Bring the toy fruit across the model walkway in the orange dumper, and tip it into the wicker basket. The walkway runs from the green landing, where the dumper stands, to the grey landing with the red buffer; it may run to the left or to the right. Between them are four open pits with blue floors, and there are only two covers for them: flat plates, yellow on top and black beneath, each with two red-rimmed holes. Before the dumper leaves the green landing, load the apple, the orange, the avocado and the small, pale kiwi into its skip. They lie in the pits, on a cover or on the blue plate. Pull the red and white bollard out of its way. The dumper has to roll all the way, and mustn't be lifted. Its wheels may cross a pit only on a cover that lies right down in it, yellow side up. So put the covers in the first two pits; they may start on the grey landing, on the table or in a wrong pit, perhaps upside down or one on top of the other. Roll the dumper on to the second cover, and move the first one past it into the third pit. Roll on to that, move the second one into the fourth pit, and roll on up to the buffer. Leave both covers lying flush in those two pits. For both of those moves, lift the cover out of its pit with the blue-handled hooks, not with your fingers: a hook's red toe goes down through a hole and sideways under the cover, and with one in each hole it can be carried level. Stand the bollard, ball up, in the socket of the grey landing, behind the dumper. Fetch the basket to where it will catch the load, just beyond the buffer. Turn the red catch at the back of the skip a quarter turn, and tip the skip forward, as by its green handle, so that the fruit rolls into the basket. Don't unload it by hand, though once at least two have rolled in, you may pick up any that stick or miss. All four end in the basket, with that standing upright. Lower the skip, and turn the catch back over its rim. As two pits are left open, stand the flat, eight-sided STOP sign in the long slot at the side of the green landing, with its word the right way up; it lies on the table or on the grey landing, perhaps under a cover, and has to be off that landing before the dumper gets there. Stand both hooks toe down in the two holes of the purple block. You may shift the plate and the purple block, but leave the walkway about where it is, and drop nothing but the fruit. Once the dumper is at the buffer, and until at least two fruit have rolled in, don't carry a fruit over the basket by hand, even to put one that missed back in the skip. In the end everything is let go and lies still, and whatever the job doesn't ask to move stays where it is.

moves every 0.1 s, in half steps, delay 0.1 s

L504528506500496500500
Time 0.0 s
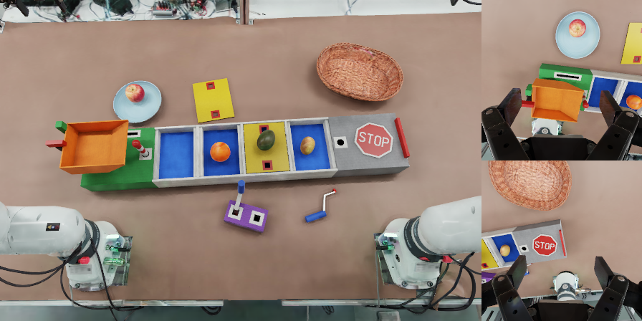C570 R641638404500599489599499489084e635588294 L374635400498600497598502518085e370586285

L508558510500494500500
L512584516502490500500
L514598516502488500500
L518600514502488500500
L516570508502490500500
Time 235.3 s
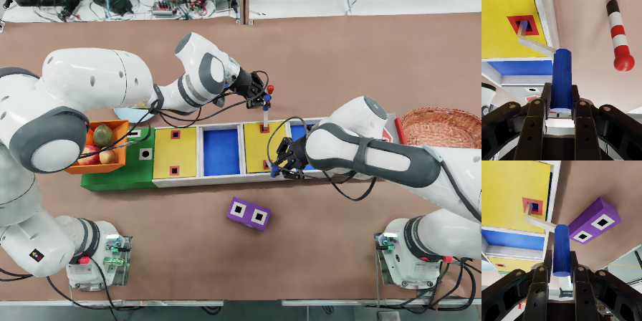C570 R521709320445582486526502404022e620588256 L519711383567574495503503600022e406605310

R504490500 L494480488
R504490500 L494488488
R504490500 L492498490
R504490500 L492506494
R504490500 L494508496
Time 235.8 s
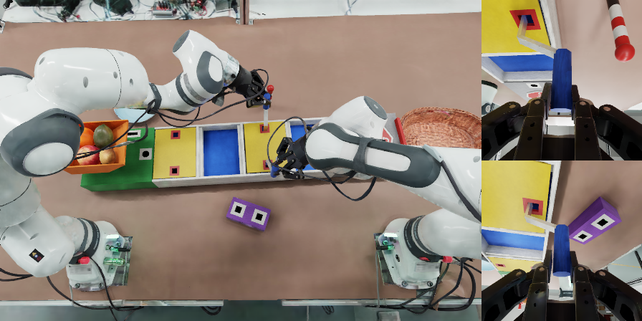C570 R521709320445582486527502404022e620588256 L519707382567574496504502600022e405604308

R504490500 L494508498
R502490502 L496506498
R502492500 L496506498
R502494500 L496506498
R502496500 L496506498
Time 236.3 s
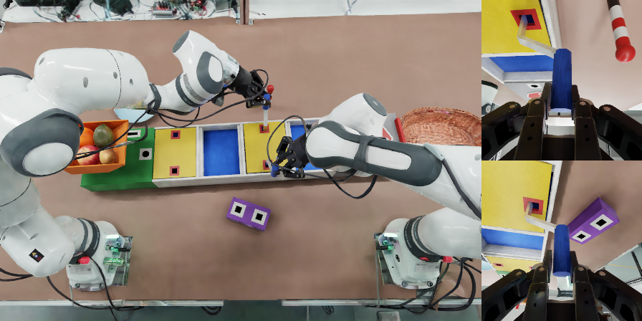C570 R521708320446582485528501404022e620588256 L519708381567574496503502600022e405604308

R502496500 L496506498
R502496500 L496506498
R502496500 L496506500
R502496498 L496504500
R502496500
R502496500
R502496500
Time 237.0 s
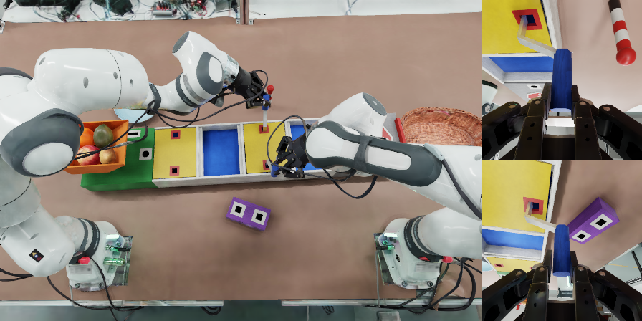C570 R521708320446583485528500404022e620588256 L519708381567574496503503600022e405604308

R502496500
R502490502 L498494498
R502484504 L498488494
R502478504 L498480496
R502474502 L498476496
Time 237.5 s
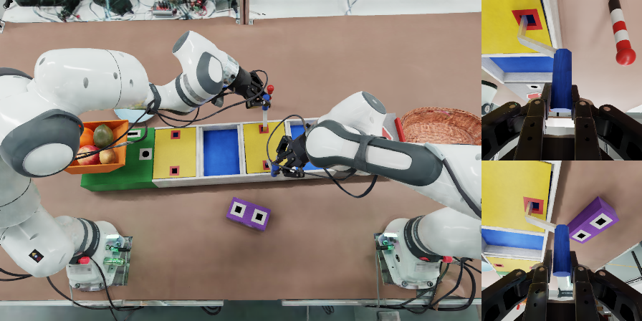C570 R521707320446583484528499404022e620588255 L519707381567575496502503600022e405603308

R504478502 L498480496
R504482502 L498488496
R504488500 L496496496
R504492500 L496500494
R504496500 L496502494
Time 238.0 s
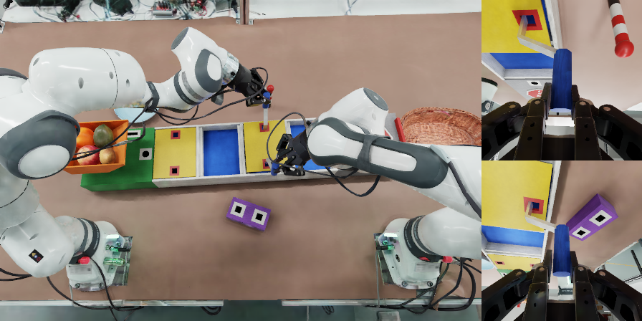C570 R520705320446583484528499404022e621588254 L519705381567574496502503600022e405603307

R504496502 L498500496
R504496502 L498500496
R504496502 L498500496
R504496502 L498500496
R504496502 L498500496
R504496502 L498500496
R504496502 L498498496
R504498500 L500498496
R504500500 L500498494
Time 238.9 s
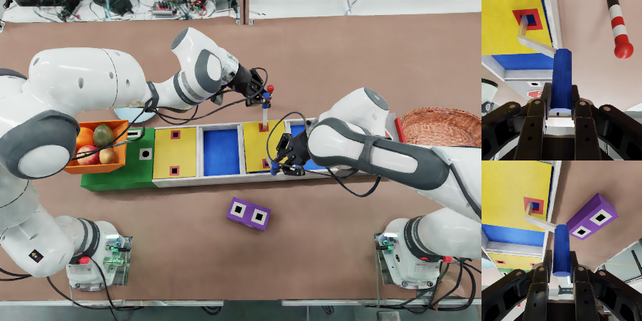C570 R520704320446583484528500404022e621589253 L518705381566575496503503600022e405603307

R506502500 L500500494
R506504500 L500502494
R506506500 L500502494
R506506500 L500500494
R502488500 L498484494
R498470500 L494466496
R478462500 L476458495498502500490
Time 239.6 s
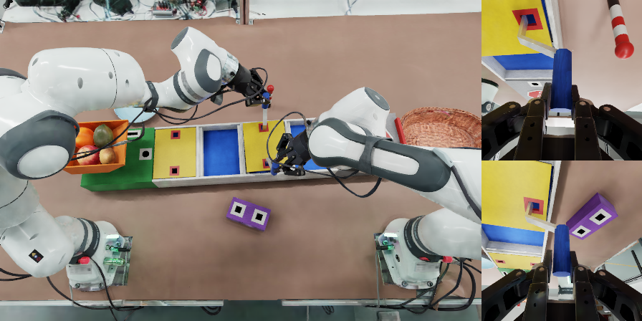C570 R521703320446583484528500404022e621589251 L518704381566575496503503600022e404602306

R458456499 L458454495
R430468498 L432468492500504500490
R410482496 L414482490
R414496496 L422494490500506500490
R404506500 L416498490502508498490
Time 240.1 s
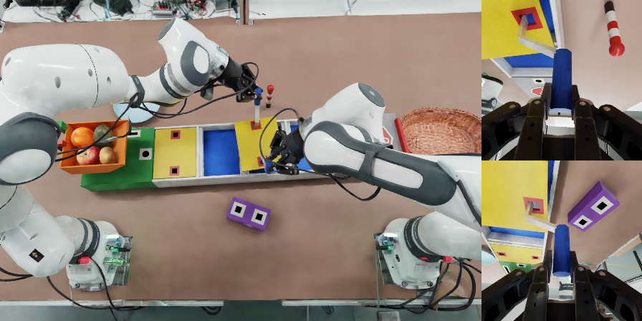C570 R512696319447584487527502404022e621589251 L508698380565576494503505600022e398597302

R394512504 L416498492502508496490
R402512508494498504490 L430496494504508494490
R390510506492498506490 L426492494504508494490
R386506505490498508490 L428490494504508492490
R392504504490500510490 L436488495504506492490
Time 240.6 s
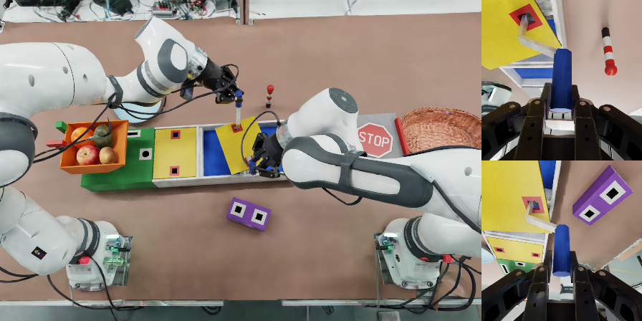C570 R500697318451587489528504404022e616588261 L493700379564577492507505600022e392593298

R396502502490500512490 L442492495502506492490
R406504500490498514490 L452494495502506492490
R414504500490498514490 L462496497502506492490
R430500500490498514490 L480494498504504492490
R438504499490500514490 L488500498504504492490
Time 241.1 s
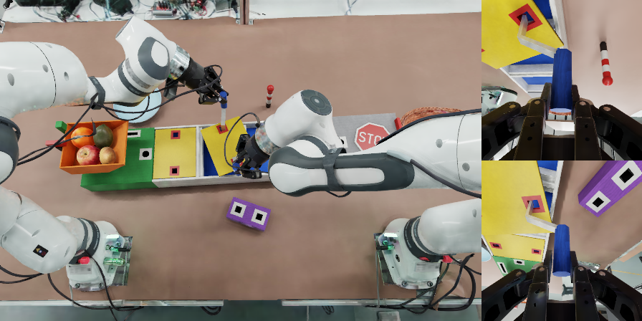C570 R490699318451586489528503404022e614588278 L482700379563577490508506600022e388591296

R444506495492500512490 L496502498504504492490
R446508493492500512490 L496506500504504492490
R452506495494500512490 L500502502502504492490
R456508497492500512490 L500504504502504492490
R458512499494500510490 L500504506504502492490
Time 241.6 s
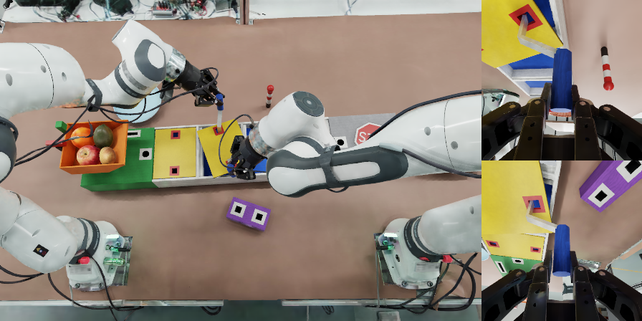C570 R487701317450586488527503404022e613589285 L480702378563577490509506599022e387591296

R456514499494500510490 L500508506504502490490
R456516499494500510490 L502510506504502492490
R458510499492498512490 L504508506504502492490
R460506501492498512490 L508504508504502492490
R462504501494498510490 L510500510504502492490
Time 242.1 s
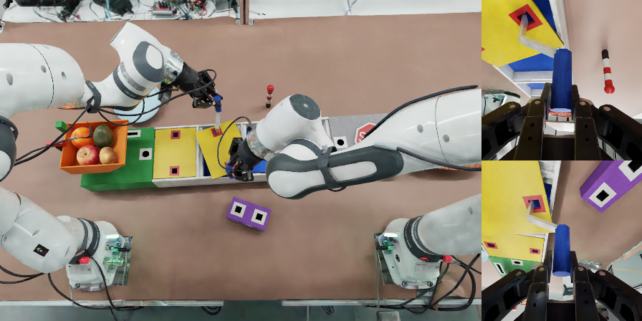C570 R485703317450586488527502404022e612590288 L478704377564576489509506599022e387591296

R464502503494498510490 L510498510504502492490
R466502501494498510490 L512498510504502492490
R466502501494500510490 L512498510504502492490
R466502501494500510490 L512498510504502492490
R466502501494500510490 L512498510504502492490
R466502501494500510490 L512498510504502492490
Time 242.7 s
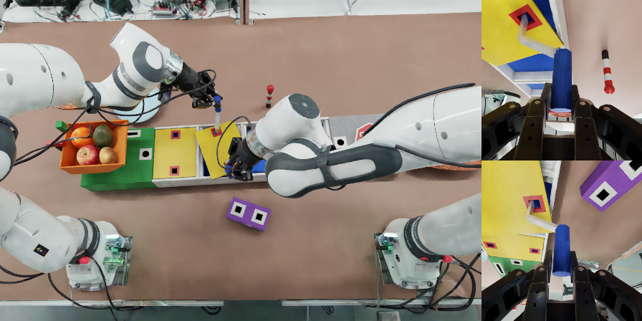C570 R485703317450586488527502404022e612590290 L478704378564576490509506599022e387591296

R466502499494500510490 L510500508504502494490
R472504499494498508490 L510502506
R480508498494498506490 L508504504
R488510498494498504490 L508506502
R490510496 L508506502
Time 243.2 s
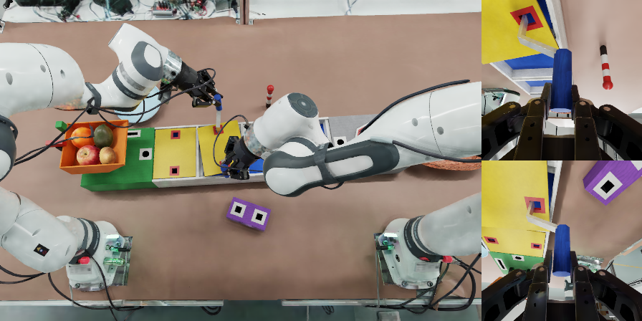C570 R482702318447584487527502404022e611591292 L478703378566575490510504599022e387591296

R492510496 L508506502
R492510496 L508506502
R492510496 L508506502
R492510496 L508506504
R492510496 L506506504
R492510496 L504504506
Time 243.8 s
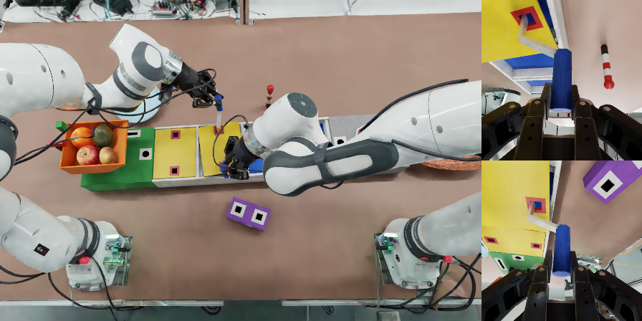C570 R482702318447584487527502404022e611591293 L479703378566574490511504599022e387591296

R494508498 L504502506
R494506498 L504502508
R498504498 L504502508
L502500508
L502500510
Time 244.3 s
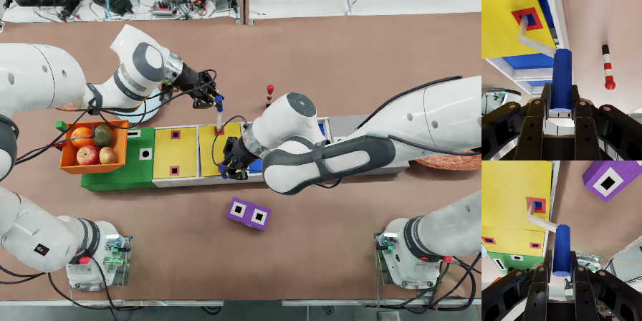C570 R481703317446583485527500404022e611592295 L479704378566574490511504599022e387591296

L502500510
L502500510
L502500510
L502500508
L502500508
L502500508
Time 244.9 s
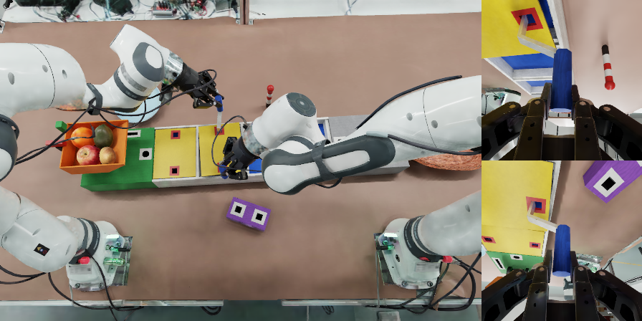C570 R481703317446583485528501404022e611592295 L479704378566574490511504599022e387591296

L502500508
L502500508
L500500508
L500500508
L500500506
R500502496 L498500504
R500502494
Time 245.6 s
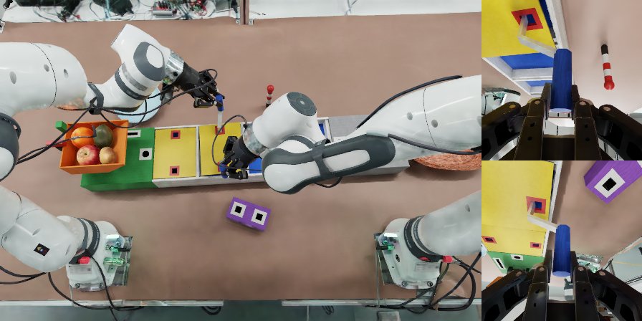C570 R481703318446583486528501404022e611592295 L480704378566574490511504599022e387592297

R500502494 L498498504
R498506496 L500504506
R494510498 L500510508
R494518498 L500518508
R494524498 L500524508
R492530496 L500528506
R492532496 L500526506
R492528494 L500520506
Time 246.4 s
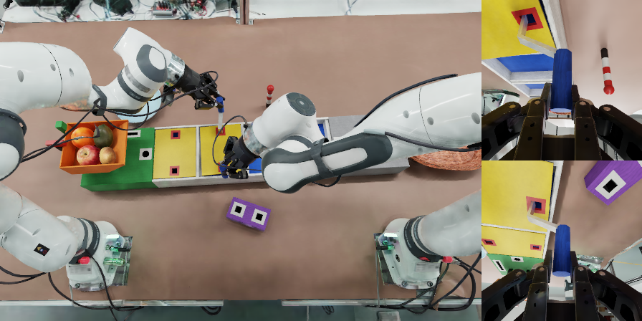C570 R481706319446583485527500404022e610593297 L480708379566574490510504599022e388593299

R494526494 L496514504
R494526494 L494512504
R496524494 L492510502
R494524492 L488508502
R490522492 L486510500
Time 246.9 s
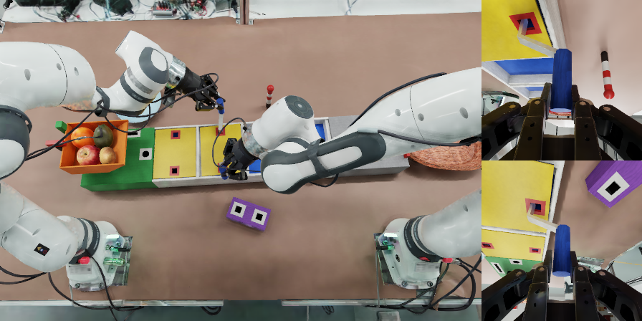C570 R480709319446583485528500404022e609594300 L480710379566574490510504599022e389593300

R492518492 L486508500
R492514492 L488506498
R492510494 L490504496
R494508494 L492504496
R494506494 L492502496
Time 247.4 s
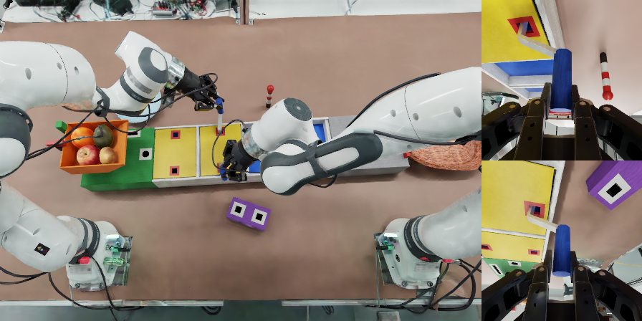C570 R480710318446583485528501404022e608595301 L479711380566574490510504599022e389594301

R494506494 L492502496
R494506494 L494500496
R494506494 L494500496
R494506494 L494500496
R494506494 L494500496
R494504496 L494500496
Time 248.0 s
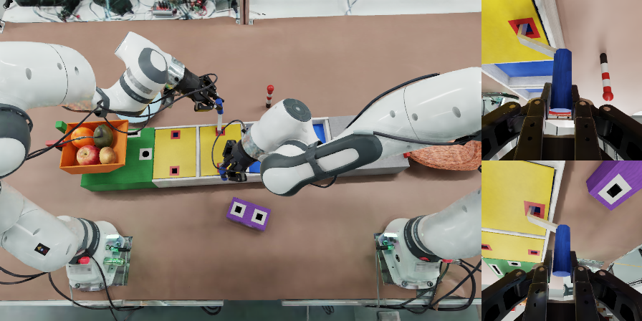C570 R480711318446583485528501404022e608595301 L479711380566574490510504599022e389594301

R496502498 L494500496
L496498496
L496496498
L498496498
L498496498
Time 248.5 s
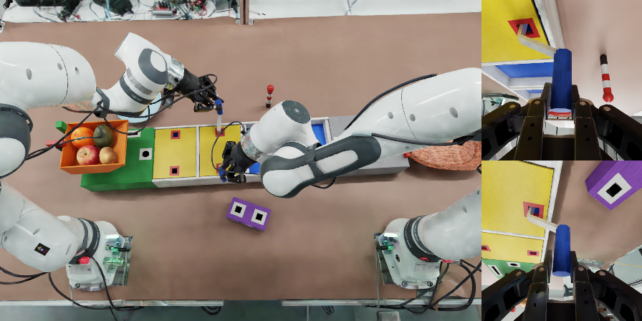C570 R479711318446583485528501404022e607595301 L478712379566574490510504599022e389594301

L498496498
L498496498
L498496498
L498496498
L498496498
R504500494504500502490 L500496502
R506500488506498504490 L502494508498502502490
R506500488506498504490 L502494508
R512502482508498506490 L506494512
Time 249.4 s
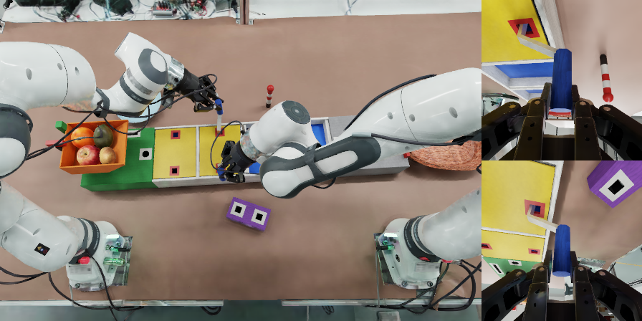C570 R479710317445583486527502404022e607595301 L478712380566574490510504599022e389594301

R516500480510498506490 L506492514
R516500480510498506490 L506494514
R516492482506496504490 L506492512496502504490
R516484488506496502490 L504488510494502504490
R516484494 L502492508494502504490
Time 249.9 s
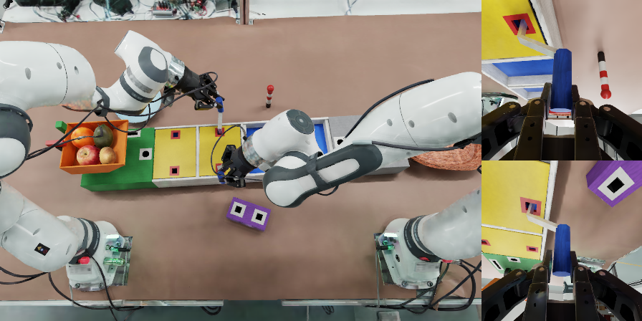C570 R478710315443581488527505404022e607595301 L479710381566574491511502599022e389594301

R518488498 L502494506494500504490
R518490500 L502496504492500504490
R518492500 L500496504492500504490
R518492500 L500496504492500504490
R518492500 L500496504494500504490
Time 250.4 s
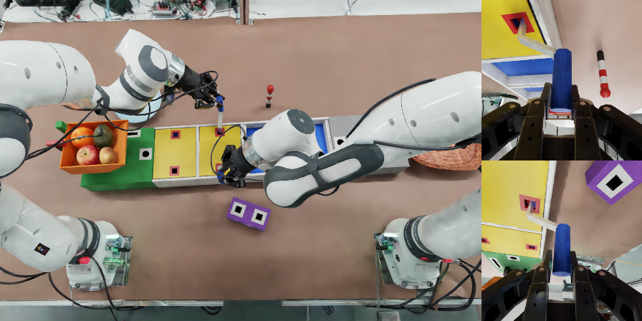C570 R478710315443581488527505404022e608595301 L479710381566574491511502599022e389594301

R518492500 L500496504494500504490
R518492500 L500496504494500504490
R518492500 L500496504494500504490
R516494500 L500496504494500504490
R516496502 L502498504494500504490
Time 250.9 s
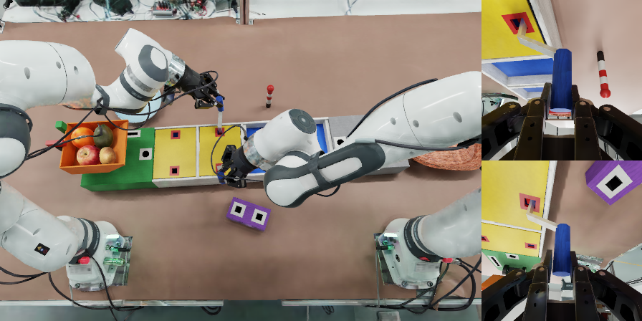C570 R479709314442581488529506404022e608595300 L479709381566575490511503599022e389594301

R514500502
R514502504
R514504504 L502506500
R514504504 L502506500
R514504504 L502506500
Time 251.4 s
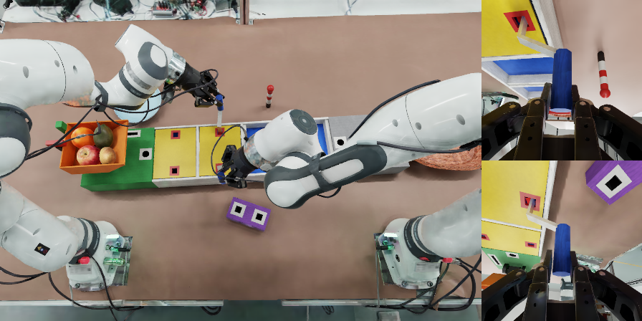C570 R479708314442581488529507405022e609594299 L479709381565575489511505599022e389594301

R514502504 L502506502
R514502504 L502506502
R514502504 L502506502
R514502504 L502506502
R510504504498504500490 L502506502498502498490
R506504502496504504490 L502508502
R502504502 L502508502
R500504502 L504508504
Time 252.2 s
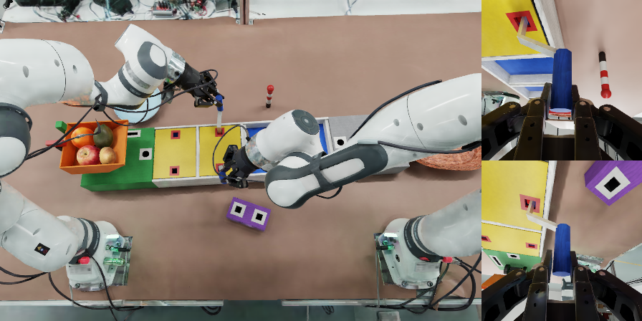C570 R480708314441580489527507404022e609594299 L479709381565575488511506599022e389594301

R496506500 L504506504
R494506500 L504506504
R494506498 L504504504
R494506498 L504504504
R494506498 L504504504
R494506498 L504504504
R494506498 L504506502
R494506498 L504506502
R494504498 L502504502
R492504498
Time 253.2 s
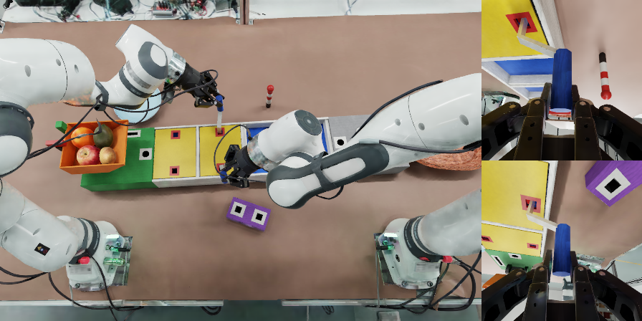C570 R481709315441580489527507404022e610594299 L479709381565575488511506599022e389594302

R492504498
R494502496 L502494502
R496500494 L502488502
R496500494 L502482502
R496500494 L500478500
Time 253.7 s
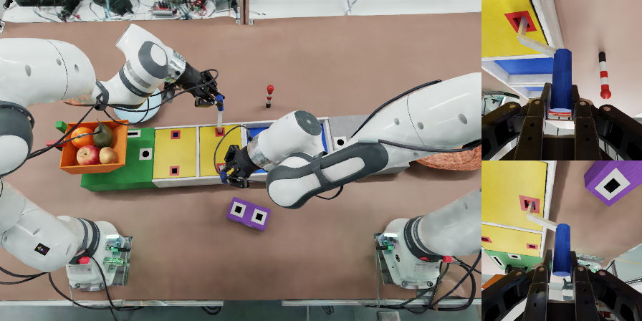C570 R481709314441580489527506404022e609594300 L479709382565575488512506599022e389594302

R496500498 L498472498
L496466496
L496450496
R496500498 L494434496
R496494498 L494440494
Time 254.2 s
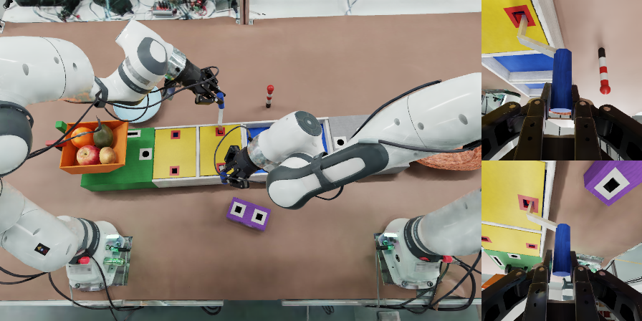C570 R481709314441580489527506404022e610594300 L480705383565575487513506599022e389594301

R496488496 L492452492
R496482498 L490472488
R498480498 L490484486
R498472498 L490490486
R500468500 L490490486
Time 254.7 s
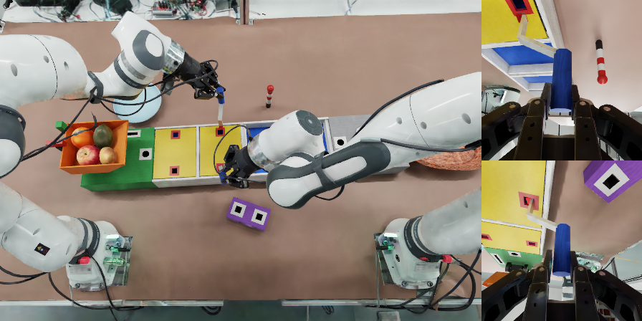C570 R480707314440579488526506404022e611594300 L480700384566574488513505599022e388593299

R500470500 L490490486
R500468500 L490490486
R500466500 L490490486
R502464502 L492490488
R504464504504498494490 L494494490
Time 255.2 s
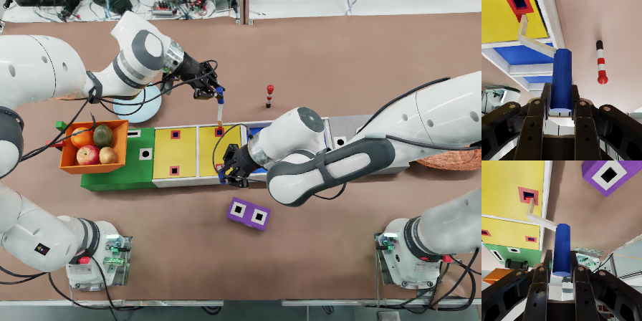C570 R480704313439578487527505404022e612593299 L480699383566574488512505599022e387592299

R506464506504500494490 L496498492
R506466506504500494490 L498502496
R504472506504500496490
R504478506504500496490
R504484506504500496490
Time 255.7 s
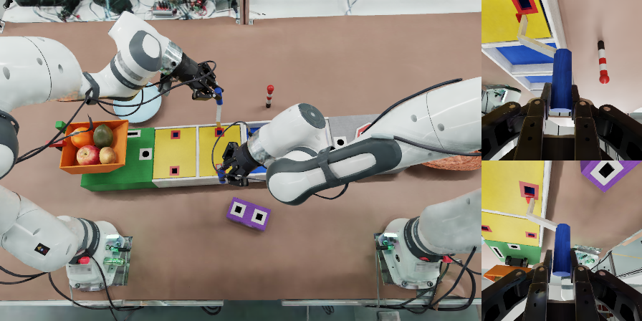C570 R480700313439578487527505404022e613592296 L479699382566575488512506599022e387592297

R504486506504500494490
R504488508504500494490
R504488508504500494490
R504486508504500496490
R504486508504500496490
R504486508504500496490
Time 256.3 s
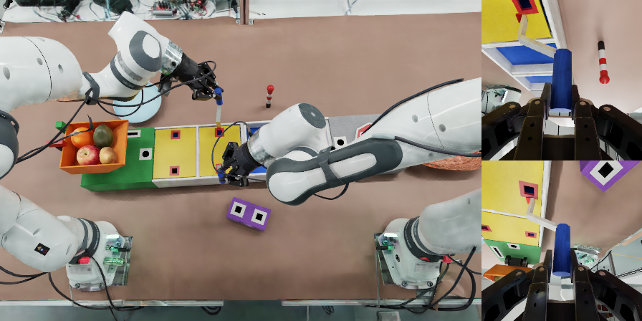C570 R480700313439578486527504404022e614591296 L479699382566575488512506599022e387592297

R504486508504500496490
R504488508504500494490
R502488506504500496490
R502488506
R502490506
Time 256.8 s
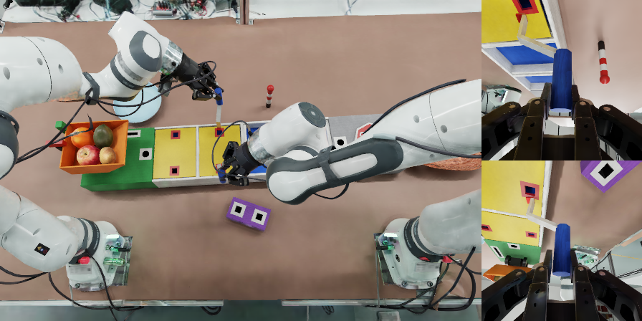C570 R480700313439578486528505404022e614591295 L479699382566575488512506599022e387592297

R502490506
R502490506
R502490506
R502490506
R502490506
R502490504
R500494504
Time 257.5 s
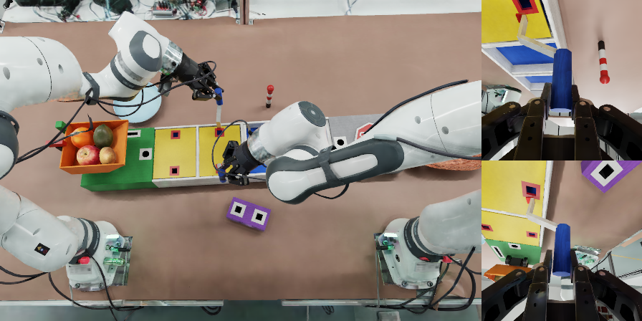C570 R480699313440579487528505404022e614591294 L479699382566575488512506599022e387592297

R500496502
hold
hold
hold
hold
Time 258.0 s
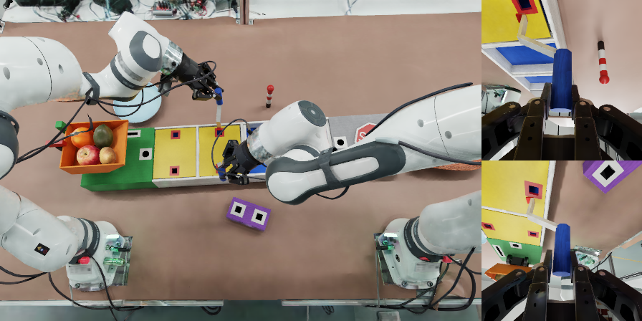C570 R480698314440579488528506404022e614590291 L479699382565575488512505599022e386591297

R492478498 L498474500
R486456496 L496448500
R458428493 L488404498
R434410491 L478366496500498496490
R430426514 L472354489498498494490
R433452540 L468360485498498496490
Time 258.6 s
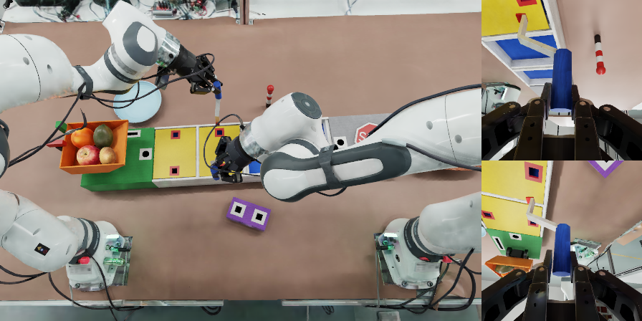C570 R473687312440579487528506404022e613590289 L478686383566575490511504599022e384590293

R441480565 L466376483496498496490
R459502553 L474416485
R451518543492498500490 L470422487
R443530535490496500490 L466422489496498498490
R433532534490496502490 L458410489
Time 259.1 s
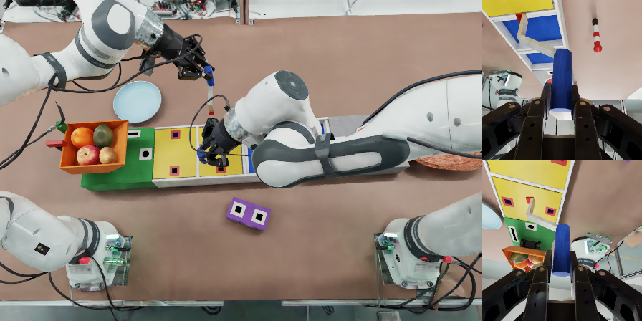C570 R467680323441580492526510404022e610591292 L474669381567573491510503599022e378586284

R443534523490496502490 L464424489
R444538491490496502490 L452426485
R447540459490496500490 L440430483496498498490
R445538435492496498490 L428428480
R455536447494498498490 L440442483
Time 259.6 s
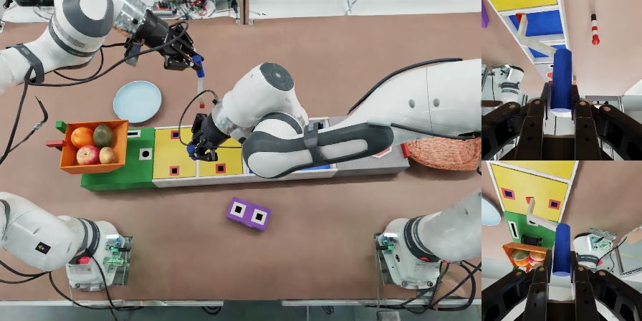C570 R459680321440579489528508404022e606594298 L466657381568572491509504600022e373585278

R457538441 L431452476498498498490
R457542439 L423462472
R454546429 L409468468496496498490
R459544443 L425474470
R451556449 L421480468
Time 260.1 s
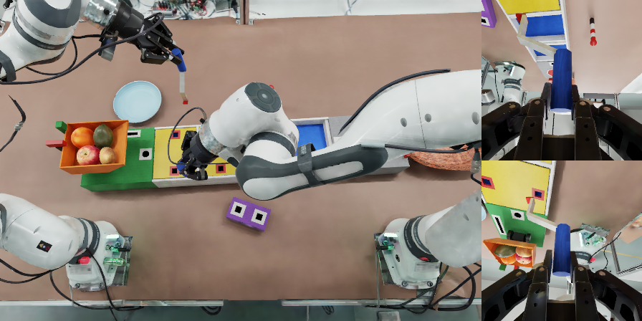C570 R454679308441580488528507404022e602595296 L453651380570571492506505600022e369585272

R445568455 L417486466
R435580453 L405490466500502498490
R441578461494498502490 L425490470
R441582467494496502490 L421490468
R442584479e429550522 L419492466504504496490
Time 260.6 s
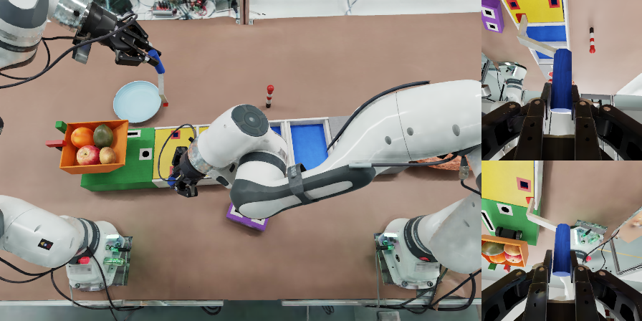C570 R448683301441580488528507404022e597598295 L440650377570571493504506600022e365585265

R442588483e426552516 L407492464504502496490
R450580483 L425492468
R460572481 L423490466
R472562485 L421488464504504496490
R480558492 L409490464504504496490
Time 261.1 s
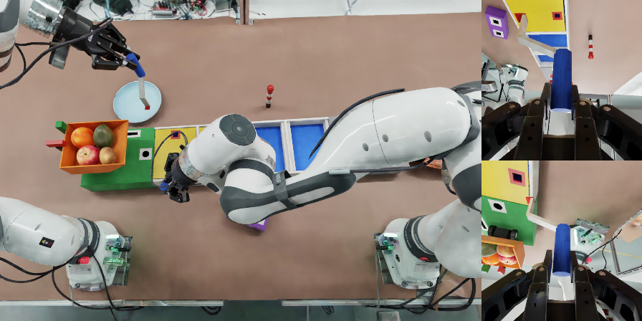C570 R442687299440579488528507404022e592601295 L426650375571570494503506600022e362586260

R484556494 L427490470504504496490
R484558492e468524505 L425490468e499506464
R484558490e468524503 L423490466502504496490e501506464
R486558490 L411490466
R488556488 L429490470
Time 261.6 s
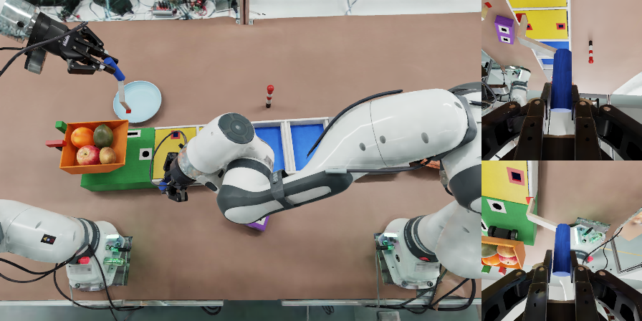C570 R442687300440579488527506404022e591601294 L411650372572569494502507600022e360586256

R490556490 L427488470504502496490
R490556492 L425486470504502496490
R490556494 L413488466504502496490
R490556492 L433488470504502496490
R490556492 L429486470506502496490
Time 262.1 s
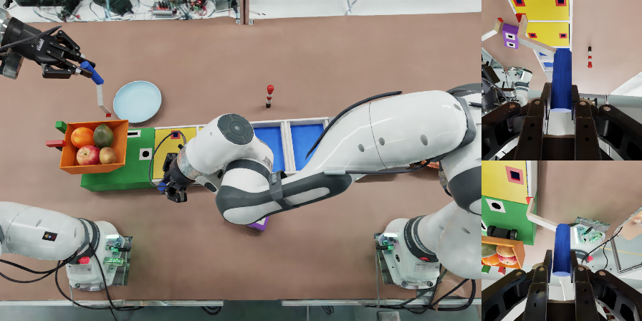C570 R441687300440579488527506404022e591601294 L396651369573568495501507600022e359587254

R492556492 L427486470506504498490
R492558492 L415486468504504498490
R492558492 L433484472504504498490
R492558492e472520501 L429480474504504496490
R492558492e472520499 L423480474504504496490
